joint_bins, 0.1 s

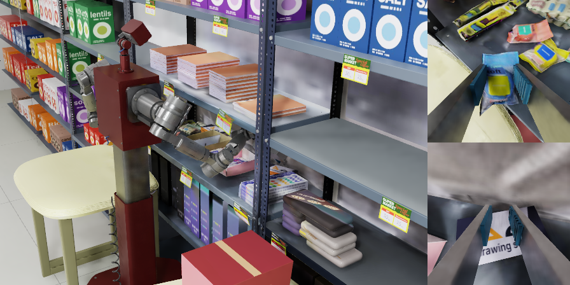R joints 145 -85 35 53 20 -49 -146, 650 -240 64, 71 15 -69, 21 -98 0, 24. L joints 69 60 115 115 3 -105 115, 334 444 34, 49 46 -74, 68 -73 0, 37. Camera -848 -1966 1091, 50 78 -38, 84 -54 0

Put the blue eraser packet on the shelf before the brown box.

128 128 128 128 128 128 128 82 127 128 127 129 127 126 129 108
